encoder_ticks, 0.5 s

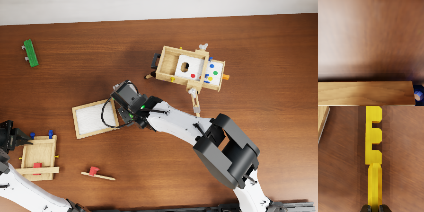R joints 48 124 85 -23 9 16, 363 110 34, 43 24 -87, 49 -87 0, 8. L joints 50 134 98 -82 22 -34, 262 459 22, 1 -58 -81, 100 0 2, 12. Camera 27 32 896, 37 -2 -93, -5 -100 0
2597,3457,3016,1786,2147,2228,8,2616,3575,3165,1118,2304,1656,12

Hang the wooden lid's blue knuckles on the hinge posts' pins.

2598,3481,3005,1822,2149,2225,0,2616,3575,3165,1118,2304,1656,0
